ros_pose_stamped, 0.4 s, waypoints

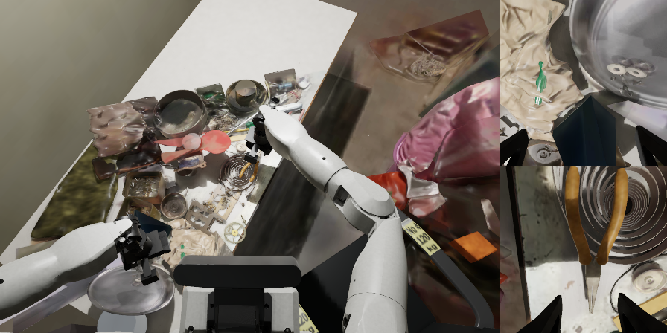R 698 -28 77, -5 9 -99, 39 92 6, 46. L 287 292 177, -8 -4 -100, -39 92 -1, 89. Camera 54 -28 1281, 43 2 -90, 2 -100 -2
right_pose: {position: {x: 0.6978, y: -0.0277, z: 0.0767}, orientation: {x: -0.201, y: -0.978, z: -0.037, w: 0.034}}
right_gripper: {position: 0.0456}
left_pose: {position: {x: 0.2867, y: 0.2917, z: 0.1767}, orientation: {x: 0.198, y: -0.979, z: 0.012, w: 0.042}}
left_gripper: {position: 0.0893}

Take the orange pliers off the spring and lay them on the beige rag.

right_pose: {position: {x: 0.6962, y: -0.0238, z: 0.0697}, orientation: {x: -0.197, y: -0.979, z: -0.037, w: 0.039}}
right_gripper: {position: 0.0459}
left_pose: {position: {x: 0.2715, y: 0.3180, z: 0.2079}, orientation: {x: 0.234, y: -0.969, z: 0.019, w: 0.083}}
left_gripper: {position: 0.0900}
